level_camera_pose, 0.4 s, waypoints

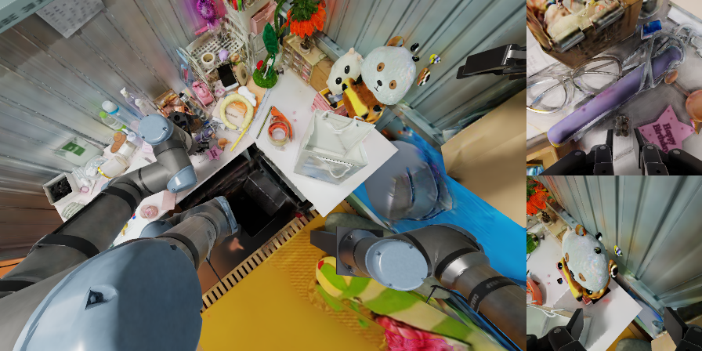R 387 332 266, 3 88 48, 100 0 -8, 87. L -300 726 272, -5 98 17, 99 3 14, 25. Camera 735, -6 97 23, 100 6 0
R597583316503588548600500492087 L425682318495598517599503514025

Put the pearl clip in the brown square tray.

L425686319495598517599502514000
